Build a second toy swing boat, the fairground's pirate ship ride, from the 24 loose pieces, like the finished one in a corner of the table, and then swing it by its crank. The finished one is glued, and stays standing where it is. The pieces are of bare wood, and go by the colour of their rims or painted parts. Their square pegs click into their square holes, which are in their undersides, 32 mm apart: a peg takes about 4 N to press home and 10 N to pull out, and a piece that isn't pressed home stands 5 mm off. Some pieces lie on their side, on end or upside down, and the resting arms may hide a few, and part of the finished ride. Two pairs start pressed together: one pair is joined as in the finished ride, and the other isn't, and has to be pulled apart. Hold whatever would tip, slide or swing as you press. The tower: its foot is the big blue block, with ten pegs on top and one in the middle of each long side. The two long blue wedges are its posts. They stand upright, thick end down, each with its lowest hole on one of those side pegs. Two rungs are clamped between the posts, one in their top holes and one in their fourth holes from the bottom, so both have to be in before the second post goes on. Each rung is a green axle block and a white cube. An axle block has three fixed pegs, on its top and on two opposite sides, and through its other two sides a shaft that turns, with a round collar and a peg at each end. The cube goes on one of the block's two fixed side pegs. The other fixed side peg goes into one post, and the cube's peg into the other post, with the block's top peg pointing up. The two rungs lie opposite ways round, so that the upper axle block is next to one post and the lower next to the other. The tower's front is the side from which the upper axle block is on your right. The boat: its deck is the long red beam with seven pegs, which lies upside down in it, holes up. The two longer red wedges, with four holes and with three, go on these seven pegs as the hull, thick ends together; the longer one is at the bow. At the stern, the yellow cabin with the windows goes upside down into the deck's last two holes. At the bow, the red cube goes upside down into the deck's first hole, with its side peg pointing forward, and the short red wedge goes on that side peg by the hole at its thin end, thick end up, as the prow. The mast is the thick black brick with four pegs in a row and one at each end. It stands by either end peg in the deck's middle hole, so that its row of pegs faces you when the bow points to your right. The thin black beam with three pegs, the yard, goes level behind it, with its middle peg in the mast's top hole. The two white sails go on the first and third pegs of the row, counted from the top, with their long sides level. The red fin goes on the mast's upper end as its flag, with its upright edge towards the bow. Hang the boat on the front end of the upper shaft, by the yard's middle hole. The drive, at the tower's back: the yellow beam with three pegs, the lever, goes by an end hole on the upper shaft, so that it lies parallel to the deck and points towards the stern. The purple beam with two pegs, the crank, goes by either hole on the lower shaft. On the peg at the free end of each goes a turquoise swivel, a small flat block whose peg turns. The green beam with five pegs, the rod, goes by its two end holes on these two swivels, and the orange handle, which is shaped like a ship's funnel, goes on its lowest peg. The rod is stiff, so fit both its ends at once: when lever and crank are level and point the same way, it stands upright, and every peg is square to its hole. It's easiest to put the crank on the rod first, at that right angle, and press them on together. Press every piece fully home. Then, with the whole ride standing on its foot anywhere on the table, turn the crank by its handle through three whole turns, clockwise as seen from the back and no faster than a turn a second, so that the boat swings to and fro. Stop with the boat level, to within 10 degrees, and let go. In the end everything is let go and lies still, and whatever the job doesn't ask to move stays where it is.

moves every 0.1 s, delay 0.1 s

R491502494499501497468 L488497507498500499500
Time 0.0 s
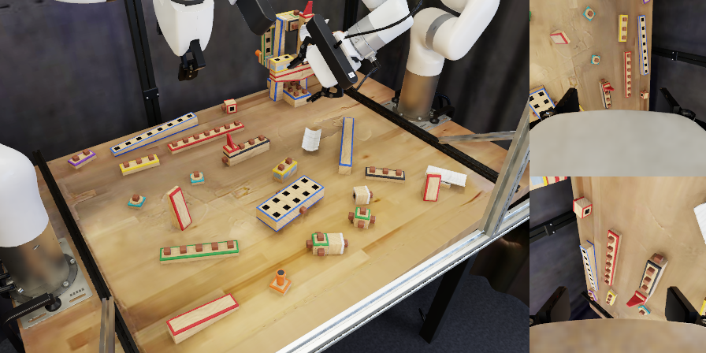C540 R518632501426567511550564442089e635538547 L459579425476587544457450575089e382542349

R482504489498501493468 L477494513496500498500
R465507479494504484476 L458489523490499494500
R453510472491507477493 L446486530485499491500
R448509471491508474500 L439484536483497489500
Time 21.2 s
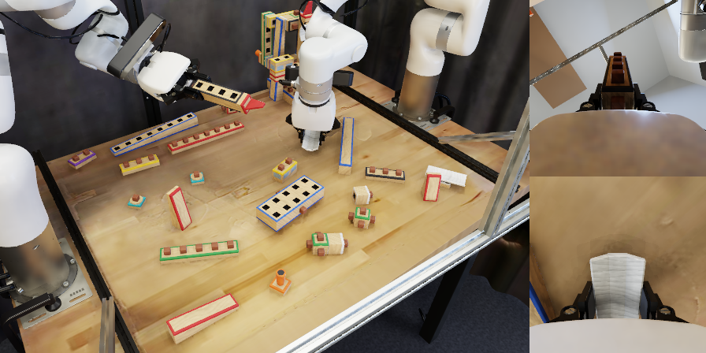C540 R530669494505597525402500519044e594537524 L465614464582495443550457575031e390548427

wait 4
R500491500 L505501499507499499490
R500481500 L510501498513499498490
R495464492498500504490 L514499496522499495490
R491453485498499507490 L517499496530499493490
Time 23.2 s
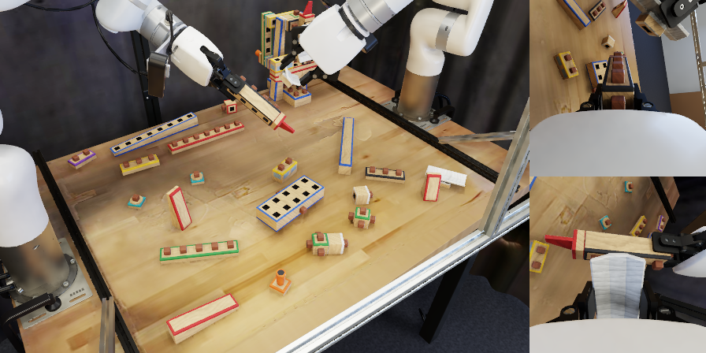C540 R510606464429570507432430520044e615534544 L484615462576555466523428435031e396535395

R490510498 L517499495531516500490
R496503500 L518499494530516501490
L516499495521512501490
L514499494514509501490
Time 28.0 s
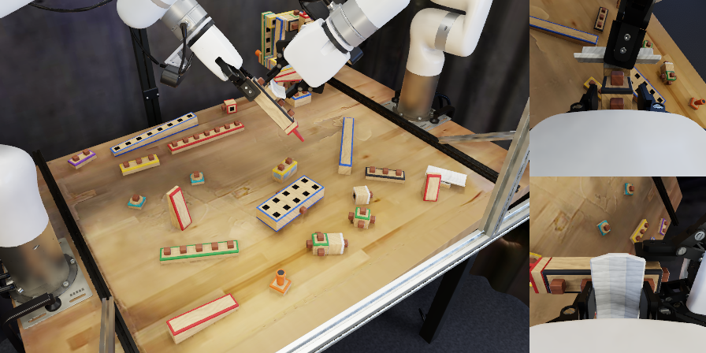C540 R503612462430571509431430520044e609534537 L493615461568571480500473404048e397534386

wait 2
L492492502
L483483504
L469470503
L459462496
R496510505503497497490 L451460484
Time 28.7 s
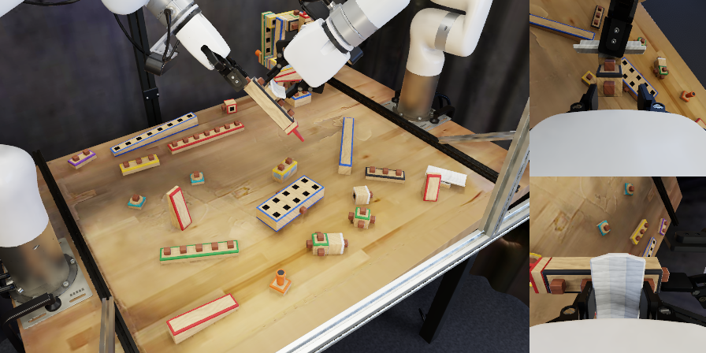C540 R503612462430571509431430520044e609534537 L484607459567571478499472404048e395534380

R492520510507494493490 L448461472
R486535520515489484490 L448463467
R483543523520482477490 L449463468
R480542524519480475490 L461471476
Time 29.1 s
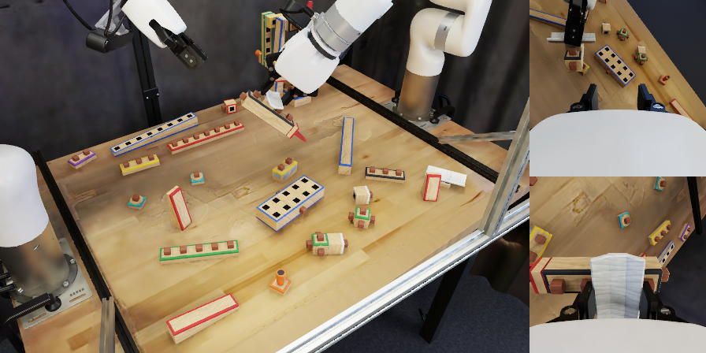C540 R500622466442581511418443496044e604534533 L463591447567571479499472404048e392537360

R481539522518478474490 L472478484
R481537521515479476490 L486490492
R481537519512481478490 L495496500
R482543519509483481490
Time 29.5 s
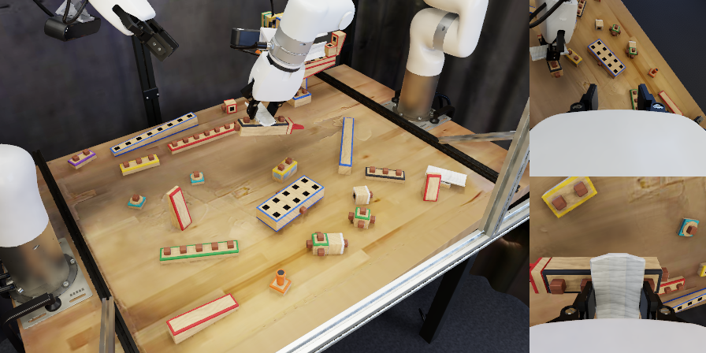C540 R494639475471594519412482456044e592538524 L454584441568571480500473404048e391540350

R483549517506486484490
R491542510503493491490
R497532503
R501520499
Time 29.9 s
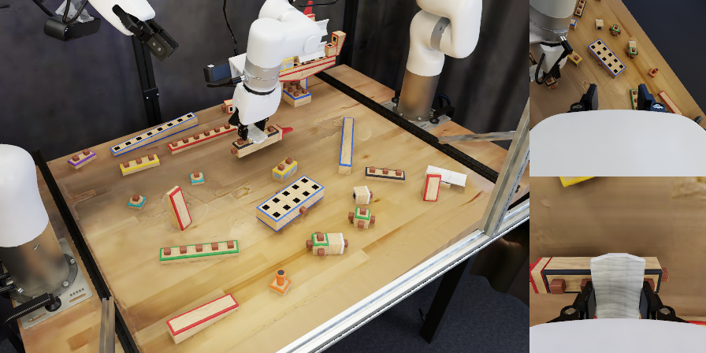C540 R489655481485596522419501441044e579544517 L454584441568571480500473404048e391540350

R502515502
R500507501
R500502501
R501501501500500500515
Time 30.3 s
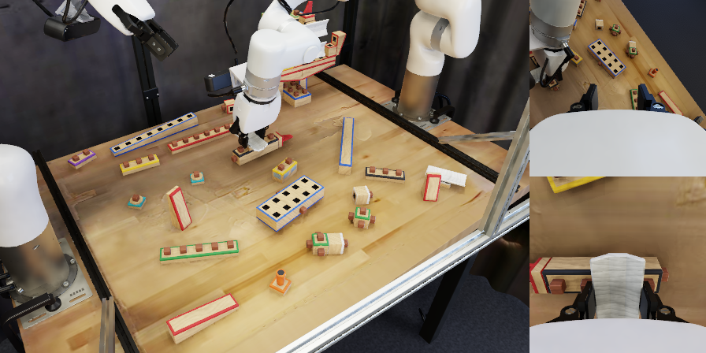C540 R489660480485596522419501441044e578546516 L453584441568571480500473404048e391540350

R500500501500500500515
R500500501500500500513
hold
hold
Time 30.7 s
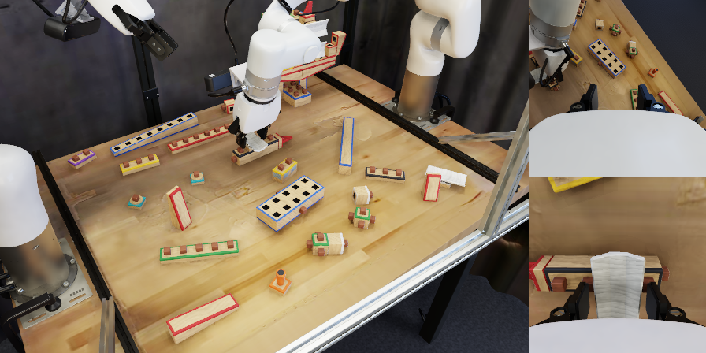C540 R489660481485596522419501441056e578545516 L453584441568571480500473404048e391540350

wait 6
R502490498
R503481496
R517477490500499500513
R531479487500498500513
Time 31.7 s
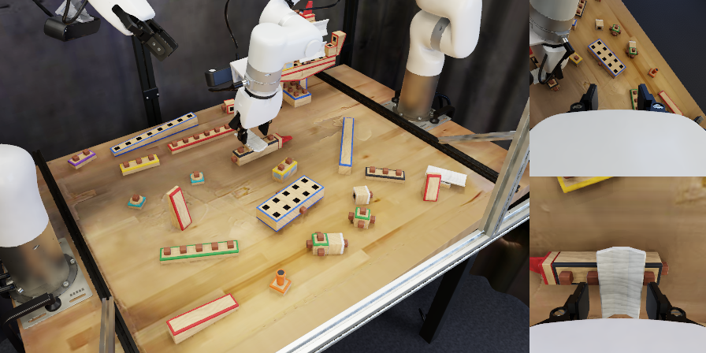C540 R491656480486596522419502441058e581544518 L453584441568571480500473404048e391540350

R550485485500496500509
R562489487500494500500
R569492486500492499500
R569492486499492499500
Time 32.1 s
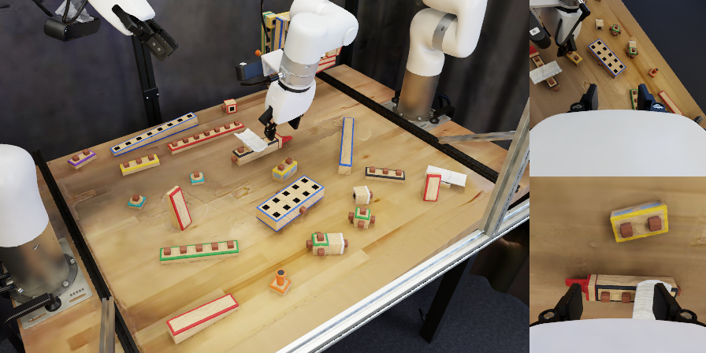C540 R511649474484596521423501436069e593538524 L453584441568571480500473404048e391540350

R569492487499491500500
R568491487500491500500
R568494487500490499500
R567496486500489500500
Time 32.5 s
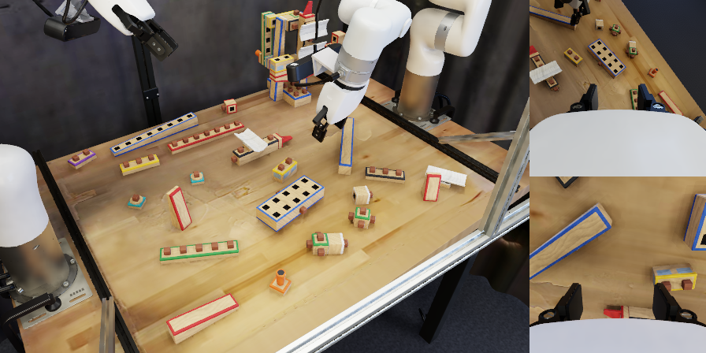C540 R539646468482597518431501428069e607534533 L453584441568571480500473404048e391540350

R568502487501490500500
R568505486500490500500
R567509487500490500500
R566511487500490501500
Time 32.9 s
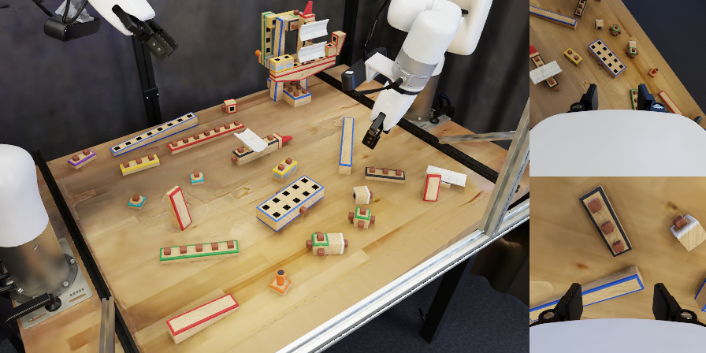C540 R567646462480597515441501419069e615534540 L453584441568571480500473404048e391540350

R566512487501490501500
R567512487501490500500
R567512486501491500500
R566512487500492500500
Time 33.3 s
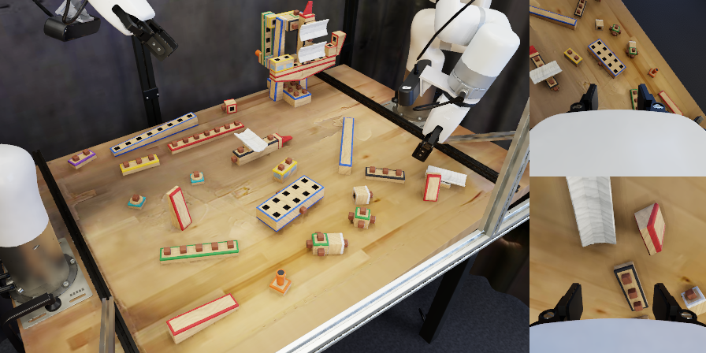C540 R594651456478597513451500413069e617534539 L453584441568571480500473404048e391540350

R553514489500494500500
R539516492501496500500
R518520497
R503523501
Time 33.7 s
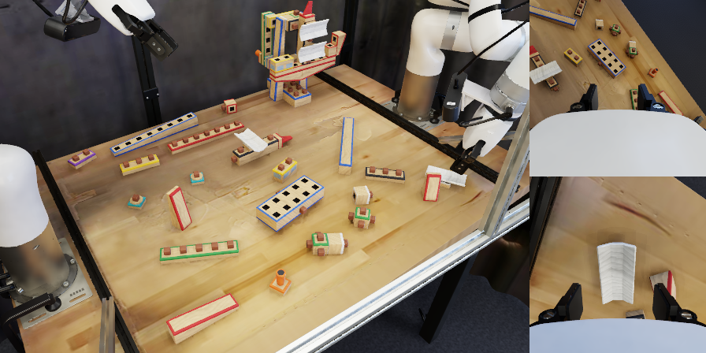C540 R612656453477596512456500410069e616534533 L453584441568571480500473404048e391540350

R497516504
R499506504
hold
hold
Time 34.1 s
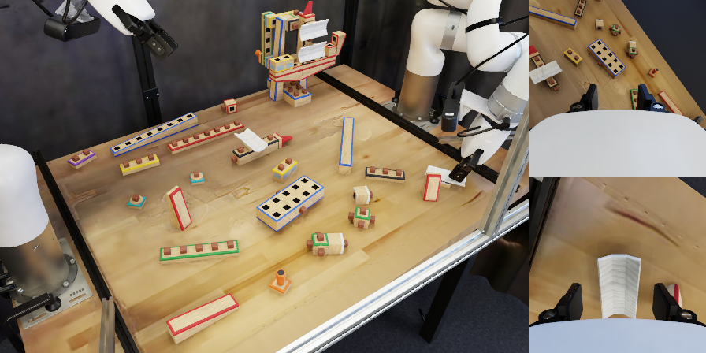C540 R612662453477597512458501409069e614534528 L453584441568571480500473404048e391540350

R497511501
R495521502
R496521505
R497515504
R499508502500501500460
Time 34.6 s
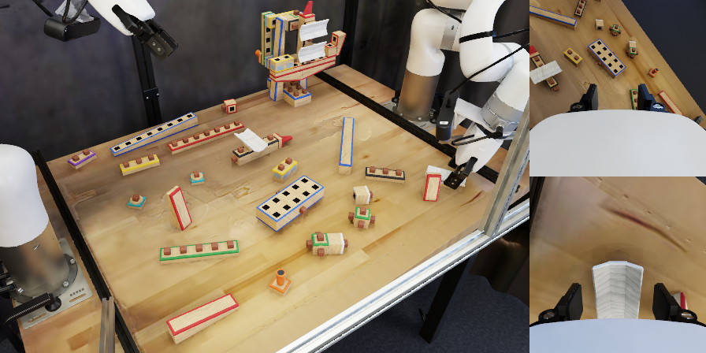C540 R611668453477597511458500409069e612535524 L453584441568571480500473404048e391540350

R500503502500501500460
R500501500500500500460
R500500500500500500460
R500500500500500500460
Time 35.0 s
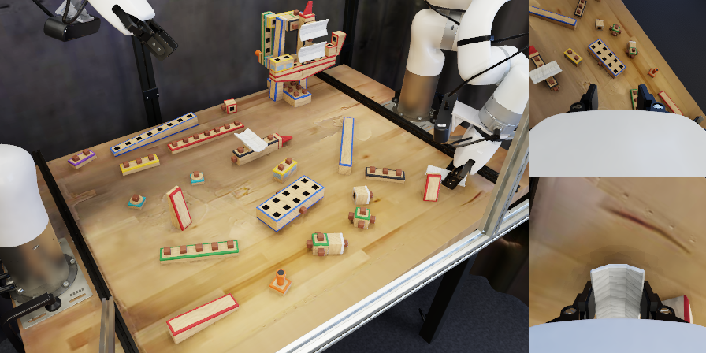C540 R611670453477597512457500410043e611535523 L453584441568571480500473404048e391540350

R500500500500500500460
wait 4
R500490500
R500479500
R489475501499495499490
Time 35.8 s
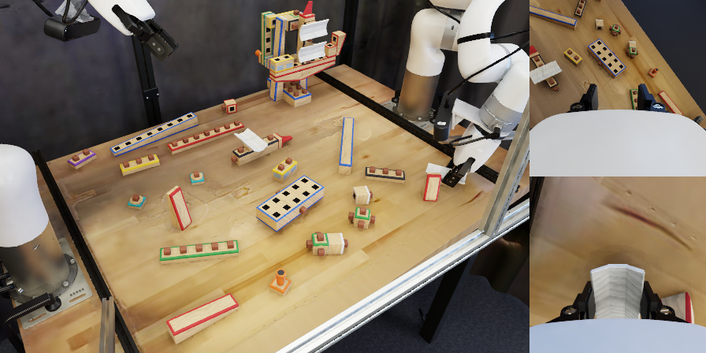C540 R611667454477597513457501410043e612535526 L453584441568571480500473404048e391540350

R479476504500491498490
R457484515501483496490
R442490519501474494490
R436495525502472494490
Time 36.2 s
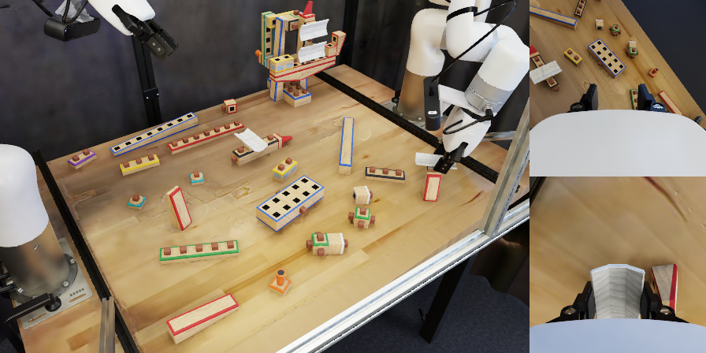C540 R599659457480598508481504402043e616534538 L453584441568571480500473404048e391540350

R461497516501482496490
R463497515501482495490
R473498510501482496490
R465497514499481496490
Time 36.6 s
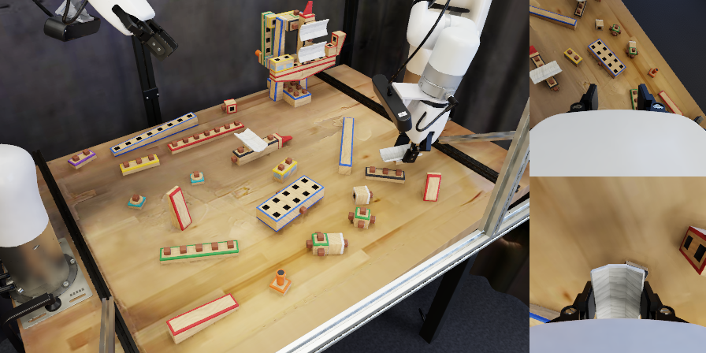C540 R581657463485599504517507402043e617534545 L453584441568571480500473404048e391540350

R475498510500481497490
R466497513500481496490
R475498508500481496490
R467497511498481496490
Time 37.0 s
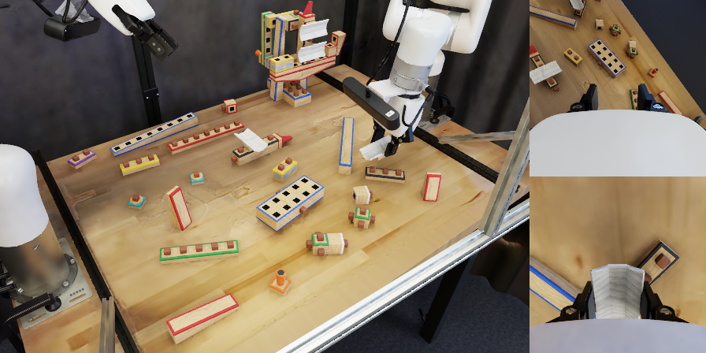C540 R571657467489599501547506412043e616534547 L453584441568571480500473404048e391540350

R476498508499481498490
R469497511498481497490
R477498507499481497490
R467496510497481497490
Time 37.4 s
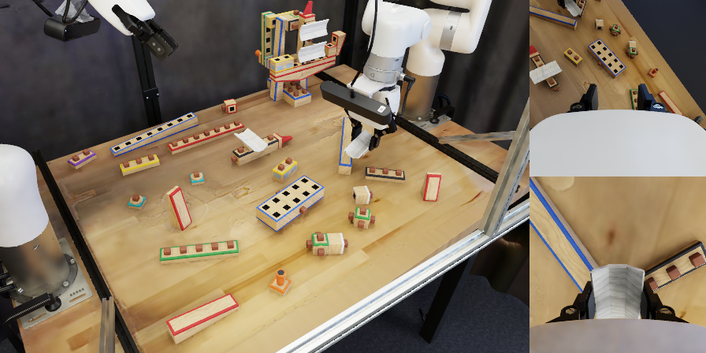C540 R558656472495600496574501433043e613534548 L453584441568571480500473404048e391540350

R476497507498481499490
R467496511497480498490
R476498508498480498490
R465496511497480499490
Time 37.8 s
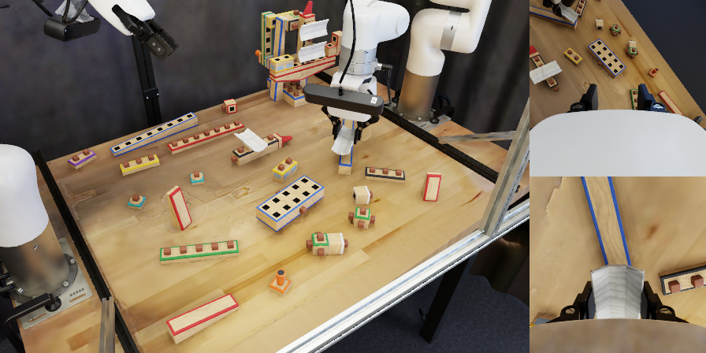C540 R549655475500600492591497459043e610534547 L453584441568571480500473404048e391540350

R474497508497481499490
R465496511496481499490
R474498508497481500490
R463496512496481500490
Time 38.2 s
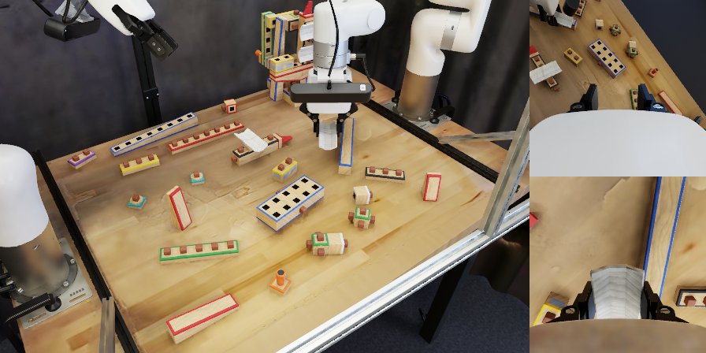C540 R536653479505599488599494492043e605534542 L453584441568571480500473404048e391540350

R472497509496481500490
R460495514496481501490
R470497510496481500490
R454495515495481502490
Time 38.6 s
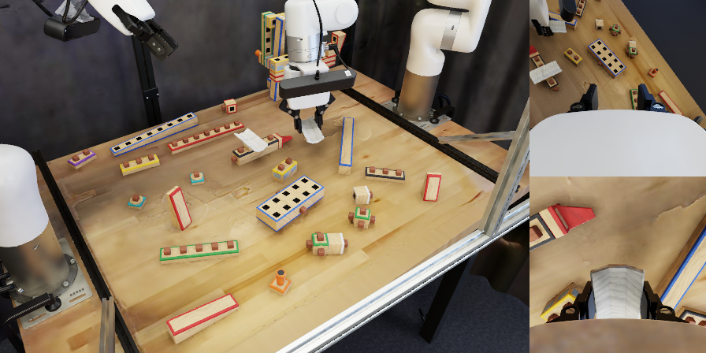C540 R524652483510598483597494524043e599535534 L453584441568571480500473404048e391540350

R443494519493471502490
R441497521495479503490
R452502516497487503490
R476513507499493501490
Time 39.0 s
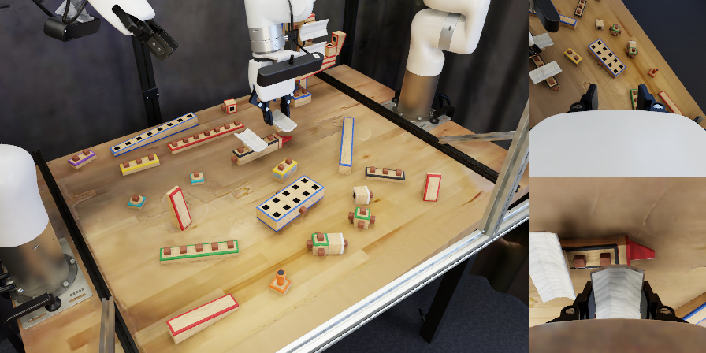C540 R505651490515597478583500555043e589539522 L453584441568571480500473404048e391540350

R491521502
R501515499
R502506500
hold
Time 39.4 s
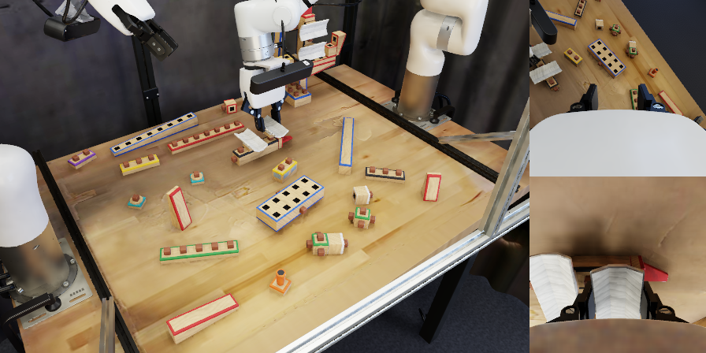C540 R501657491515597479581500558043e584542517 L453584441568571480500473404048e391540350

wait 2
R499501500
R498503500501501499490
R499504500
R499504500
R500503500
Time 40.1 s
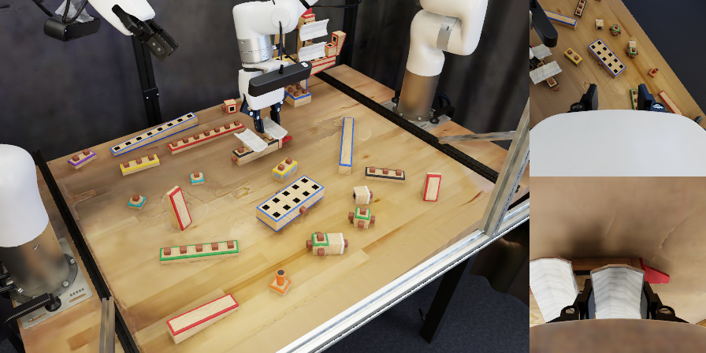C540 R500658491516597479582499558043e583543516 L453584441568571480500473404048e391540350

R500502500
R501502500
R501502501
hold
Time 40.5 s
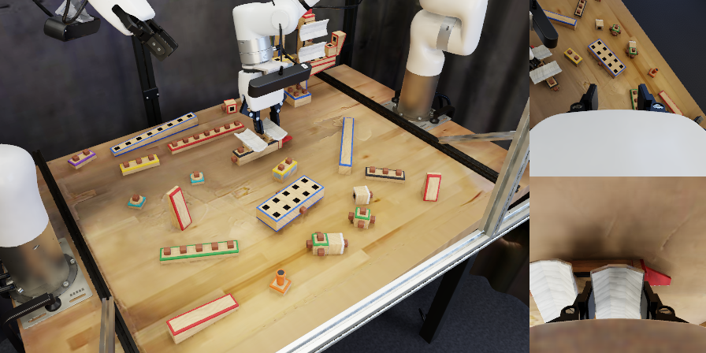C540 R500659491515597479582499558043e583543516 L453584441568571480500473404048e391540350

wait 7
R502502500
R503502500
R503502501
R502502502
R502502502
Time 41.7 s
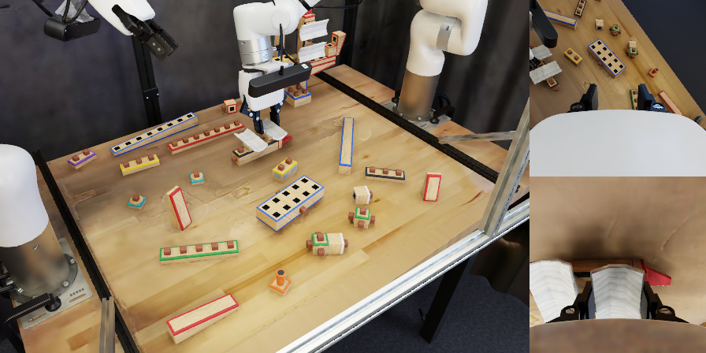C540 R500659491515597479582500558043e583543516 L453584441568571480500473404048e391540350

R502502502
R502502501
R502502501
R502502501
R502502501
R502502501
R502502501
R502500501
R502497501
R501498499
R499499497
R499500498
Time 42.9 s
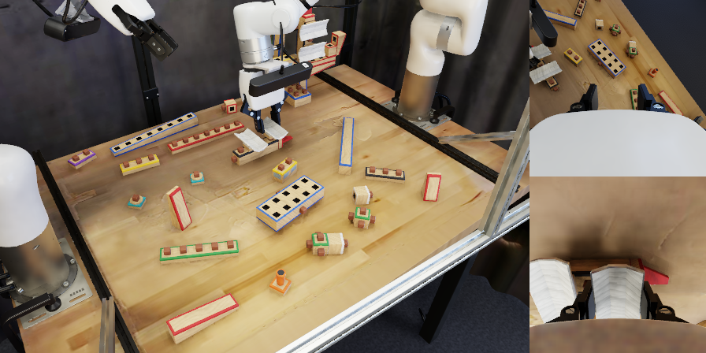C540 R501658492515597480582499558043e583543516 L453584441568571480500473404048e391540350

R499501499
R500502500
R501503501
R501502501
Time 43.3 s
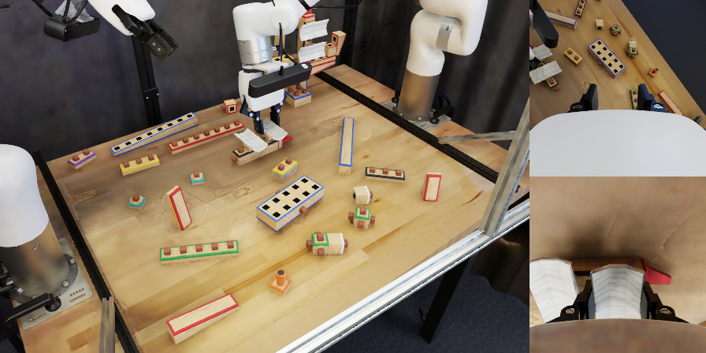C540 R500659491515597479582499558043e583543516 L453584441568571480500473404048e391540350

hold
R502501500
R502501500
R501501500
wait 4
R501499500
R501498500
R501498501
R500499502
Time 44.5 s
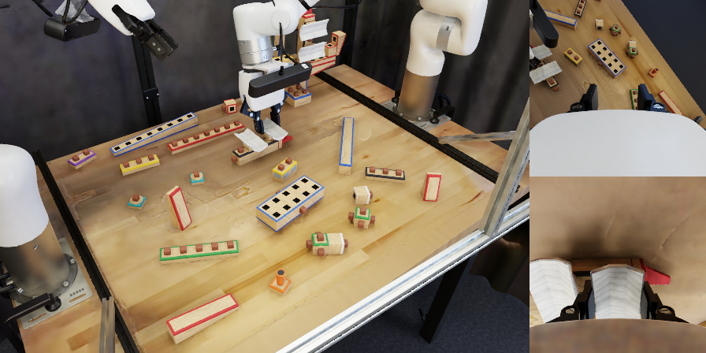C540 R501659491516597480582499558043e583543516 L453584441568571480500473404048e391540350

R500500502
R500501501
R500502501
R501503501
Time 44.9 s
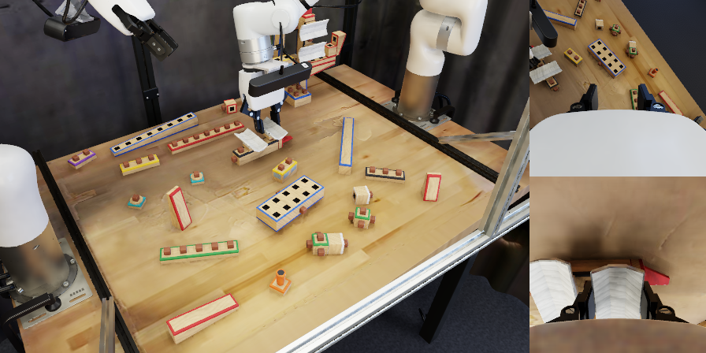C540 R501659492515597479582499558043e583543516 L453584441568571480500473404048e391540350

R501502501
hold
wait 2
R500502500501500500490
R500503500
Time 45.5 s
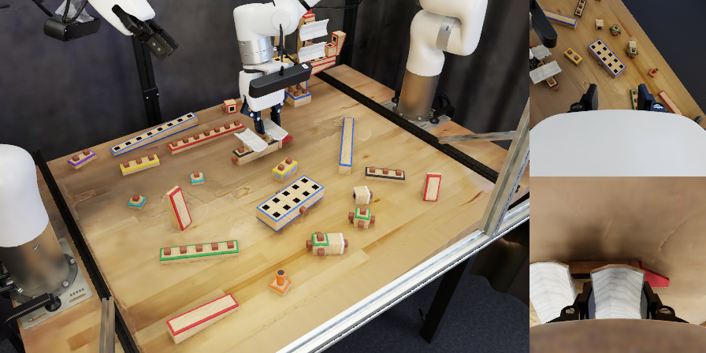C540 R501659492516597480582499558043e583543516 L453584441568571480500473404048e391540350

R501504499
R501504499
R501504500
R501505500
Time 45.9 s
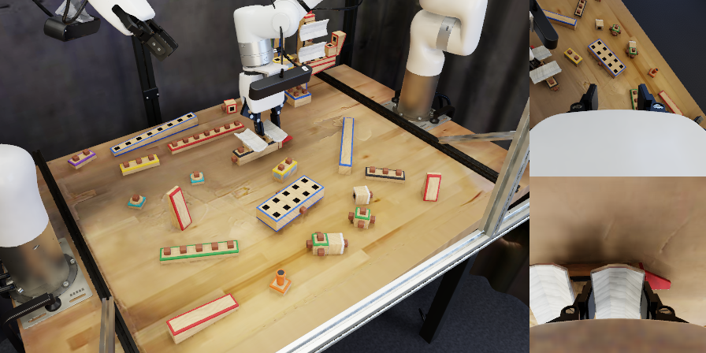C540 R501660492515597480582499558043e582543516 L453584441568571480500473404048e391540350

R502505500
R503504501
R502503501
R502502501
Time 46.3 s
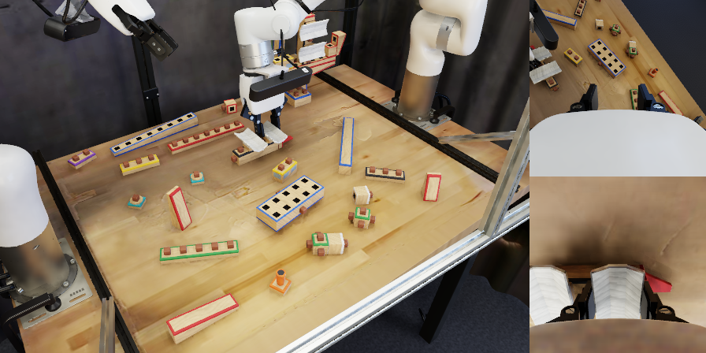C540 R501661492515597480582499558043e582543516 L453584441568571480500473404048e391540350

R502502500
R502502500
R502502500
R502502500
R502502500
R502502500
R502503501
R502503501500499500490
R502503501
R503503501
R502503501
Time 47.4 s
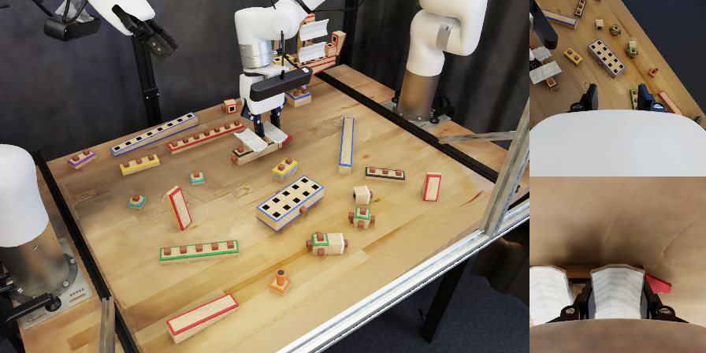C540 R501662492515597480581500558043e582543516 L453584441568571480500473404048e391540350

R502503500
R502503500
R502503501
R502503501
R502503500
R500500500
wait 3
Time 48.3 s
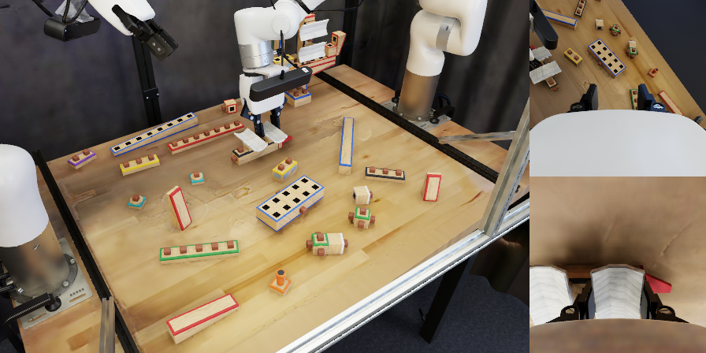C540 R501661492515597480581500558043e582543516 L453584441568571480500473404048e391540350

hold
R500491500
R500481500
R505473496500505501490
R512472492501509501490
R533482484504520500490
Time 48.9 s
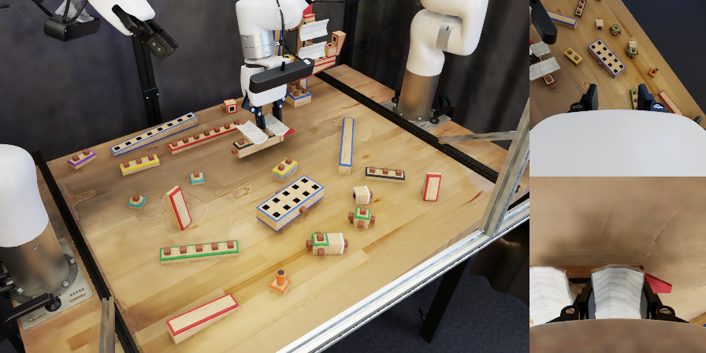C540 R502654492514597481584498554043e587540520 L453584441568571480500473404048e391540350

R547490478506531500490
R553497477505533499490
R533499486502520499490
R530499488503519500490
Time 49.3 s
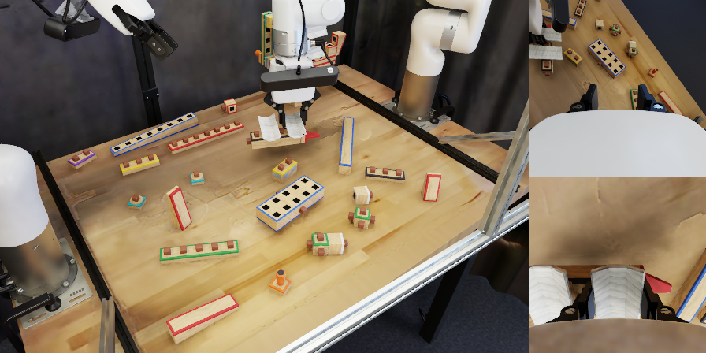C540 R518650484507599485599495513044e599535533 L453584441568571480500473404048e391540350

R520498491503518501490
R529498486502520501490
R519499492502519500490
R526499488501520500490
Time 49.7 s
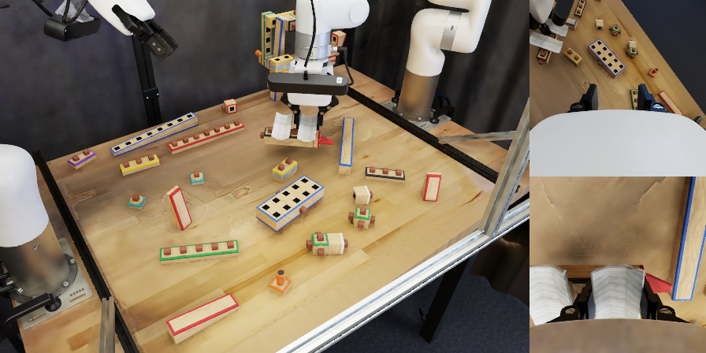C540 R527650481501599488598496482044e604534540 L453584441568571480500473404048e391540350

R518499492502519501490
R527498488502521502490
R531498486502534503490
R525498488501520502490
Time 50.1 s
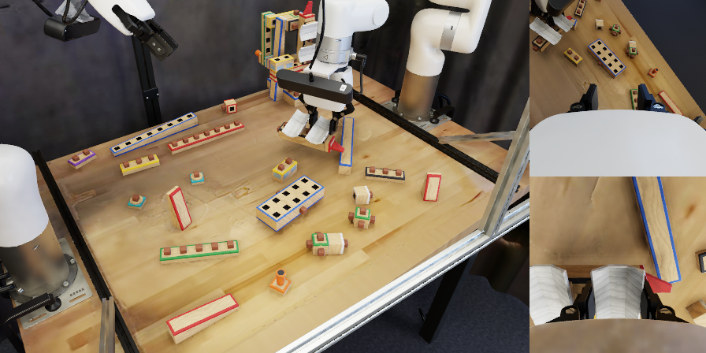C540 R536649476495600492584499445043e608534544 L453584441568571480500473404048e391540350

R527499489500522503490
R533497486500537504490
R543498481500537505490
R528498487500521504490
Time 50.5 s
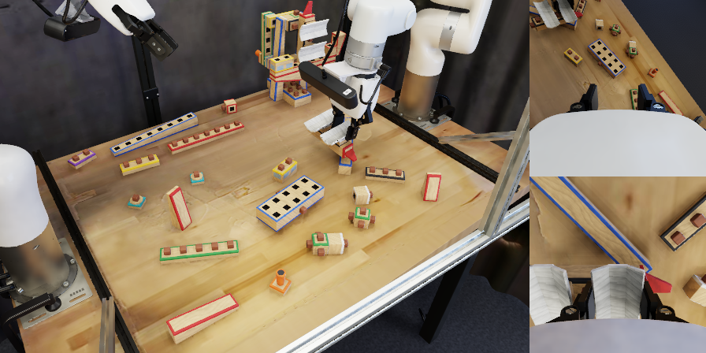C540 R546649472489599495556502417043e612534548 L453584441568571480500473404048e391540350

R529498487499522504490
R541497482497536506490
R551496477498535507490
R533497485499519505490
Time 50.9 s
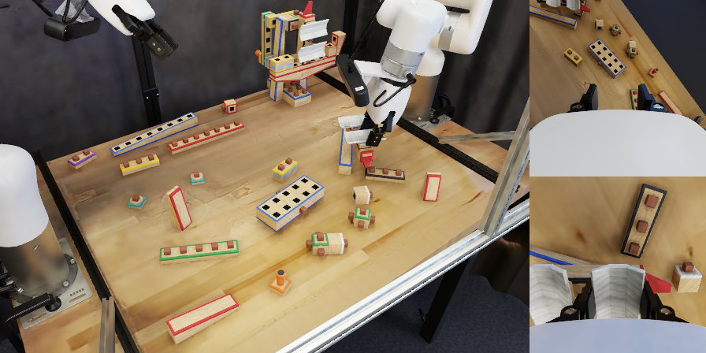C540 R563648465481598501503502400043e617534548 L453584441568571480500473404048e391540350

R524501486498509503490
R526506487498514503490
R519514491499507502490
R507520496
